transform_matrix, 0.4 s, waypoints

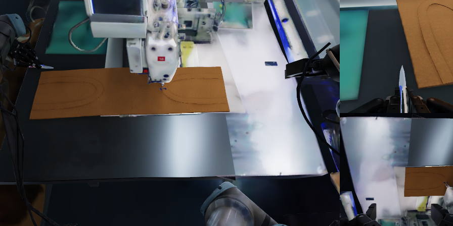R 375 -362 415, 46 3 -89, -2 100 2, 88. L 736 507 16, -5 -57 -82, -100 8 1, 13. Camera 7 2 871, 49 -6 -87, -3 -100 5
right matrix: -0.886 -0.020 0.462 0.375 -0.007 1.000 0.030 -0.362 -0.463 0.023 -0.886 0.415; gripper: 0.088
left matrix: -0.062 -0.997 -0.053 0.736 -0.817 0.082 -0.571 0.507 0.573 0.008 -0.819 0.016; gripper: 0.013

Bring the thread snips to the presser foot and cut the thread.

left matrix: -0.049 -0.998 -0.043 0.714 -0.818 0.065 -0.572 0.503 0.573 0.007 -0.819 0.052; gripper: 0.000
